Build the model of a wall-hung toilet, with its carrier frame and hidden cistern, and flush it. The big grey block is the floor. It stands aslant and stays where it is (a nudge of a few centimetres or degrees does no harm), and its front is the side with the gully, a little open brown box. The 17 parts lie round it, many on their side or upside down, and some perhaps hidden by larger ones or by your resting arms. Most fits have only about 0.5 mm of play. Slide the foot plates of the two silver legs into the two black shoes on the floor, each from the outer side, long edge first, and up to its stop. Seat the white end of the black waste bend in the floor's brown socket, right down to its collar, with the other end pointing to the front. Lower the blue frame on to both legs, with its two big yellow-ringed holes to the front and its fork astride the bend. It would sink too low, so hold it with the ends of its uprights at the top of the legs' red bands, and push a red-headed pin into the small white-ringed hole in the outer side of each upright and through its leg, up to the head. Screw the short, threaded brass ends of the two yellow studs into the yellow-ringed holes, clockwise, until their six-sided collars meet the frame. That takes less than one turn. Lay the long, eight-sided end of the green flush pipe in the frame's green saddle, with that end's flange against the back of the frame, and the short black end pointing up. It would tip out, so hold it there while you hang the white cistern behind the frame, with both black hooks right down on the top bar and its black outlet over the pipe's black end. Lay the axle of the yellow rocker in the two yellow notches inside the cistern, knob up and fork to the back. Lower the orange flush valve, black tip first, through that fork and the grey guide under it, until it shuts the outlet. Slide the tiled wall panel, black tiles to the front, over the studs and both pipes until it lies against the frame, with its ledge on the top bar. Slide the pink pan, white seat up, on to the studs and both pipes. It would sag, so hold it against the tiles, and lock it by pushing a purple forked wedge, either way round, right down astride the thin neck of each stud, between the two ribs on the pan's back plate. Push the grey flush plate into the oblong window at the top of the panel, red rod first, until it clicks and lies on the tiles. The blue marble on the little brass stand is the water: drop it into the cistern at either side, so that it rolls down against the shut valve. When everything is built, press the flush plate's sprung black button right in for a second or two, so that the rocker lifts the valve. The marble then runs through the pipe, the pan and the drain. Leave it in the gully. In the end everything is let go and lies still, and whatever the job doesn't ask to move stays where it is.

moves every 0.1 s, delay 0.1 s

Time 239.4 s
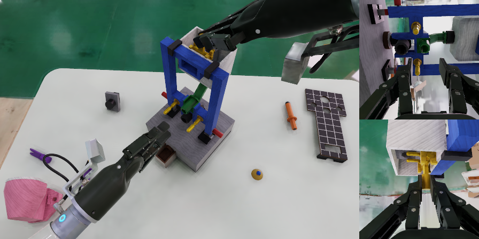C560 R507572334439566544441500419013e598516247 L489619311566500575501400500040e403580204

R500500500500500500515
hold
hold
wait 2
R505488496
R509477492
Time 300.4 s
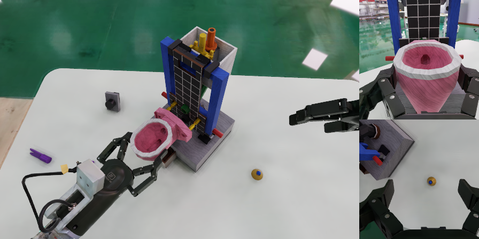C560 R565608306464589528592538498092e614512228 L482619305566502575575501434078e394570211

L505500505
L504500504
L505500505
L505500506
L504500505
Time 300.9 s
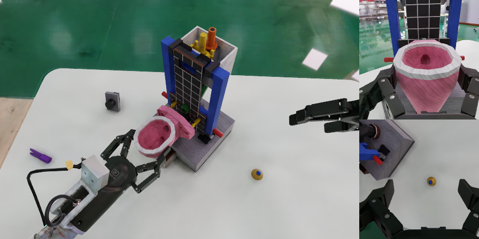C560 R565608306464589528592538498092e614512228 L484619307566502575575501434078e395571212

L504500504
L505500505
L504500505
L504500504
L504501505
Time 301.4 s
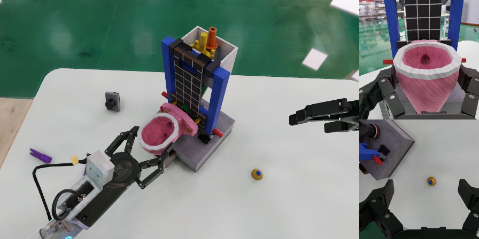C560 R565608306464589528592538498092e614512228 L486619309566502575575501434078e396571213

L504501505
L503501504
L502501503
L503501503
L504501505
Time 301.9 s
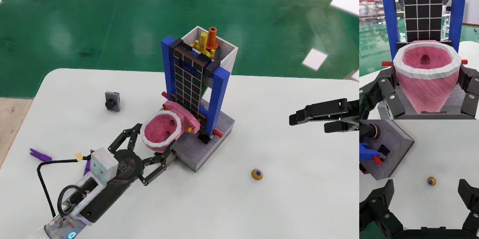C560 R565608306464589528592538498092e614512228 L487619311566501575575501434078e397572214

L505500506
L500500500
L500500500
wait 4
L499500499
L497500497
L497500497
L498500498
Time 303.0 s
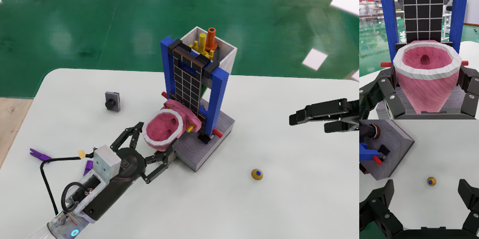C560 R565608306464589528592538498092e614512228 L488619312566502575575501434078e398572215

hold
hold
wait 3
L501501500501501499490
L502502501502502498490
L503501502
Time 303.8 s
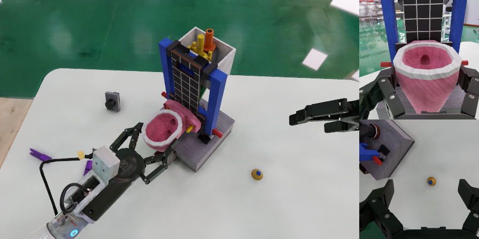C560 R565608306464589528592538498092e614512228 L488619312566500575575501434078e398573215

L503500503
L503501503
L502501502
L502501502
L502501502
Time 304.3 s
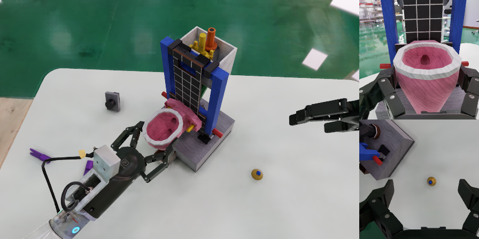C560 R565608306464589528592538498092e614512228 L488619313567499574574501433078e400574216

L503501502
L503501502
L502501502
hold
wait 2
R492498497501495501460
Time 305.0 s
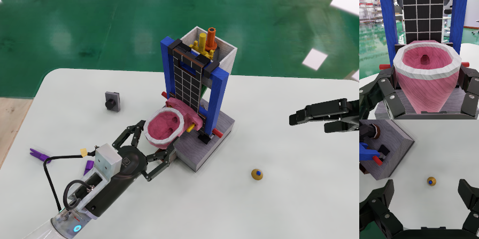C560 R565608306464589528592538498092e614512228 L489619313567499574574501433078e401574217

R483496493503491502460
R473494489505487503460
R469493487506484503460
R480496492504491503460
R479497492504491503462
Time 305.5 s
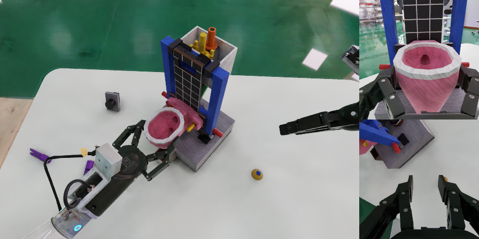C560 R554605302455586526589541519030e615513227 L489619313567499574574501433078e401574217

R472496490506486503477
R478496492504490503493
R479498493505491503500
R471497492508486504500
R479498493505491503500
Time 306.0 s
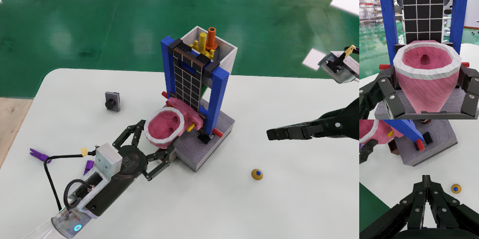C560 R542603299446580524581542542000e615516226 L489619313567499574574501433078e401574217

R480500494504491503500
R472499495508486504500
R464500493509485505500
R464502492509485505500
R464502493510485505500
